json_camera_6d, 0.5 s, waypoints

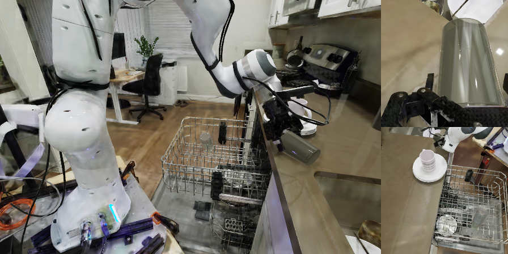R 332 69 603, 31 93 -17, -88 21 -42, 89. Camera 580, 0 -89 -45
{"arm": {"position": [0.332, 0.069, 0.603], "rotation": [0.355, -0.283, -0.891, -0.882, 0.215, -0.419], "gripper": 0.089}}

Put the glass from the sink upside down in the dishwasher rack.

{"arm": {"position": [0.344, 0.069, 0.583], "rotation": [0.480, 0.378, -0.791, -0.877, 0.214, -0.430], "gripper": 0.089}}
